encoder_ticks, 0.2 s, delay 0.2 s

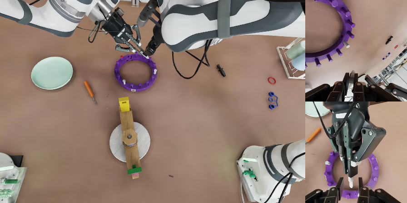R joints 59 14 -13 -122 27 155 -41, 446 -43 185, 15 37 -92, 91 -42 -2, 32. L joints -21 34 -18 -101 -58 127 -17, 457 -13 169, -34 -74 -58, 50 -67 55, 13. Camera -3 7 706, 38 -11 -92, -4 -99 10
2715,2210,1903,664,2360,3814,1585,32,1808,2436,1844,903,1386,3495,1856,13

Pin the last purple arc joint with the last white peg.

2726,2168,1887,645,2312,3784,1612,31,1799,2434,1855,903,1380,3491,1604,0
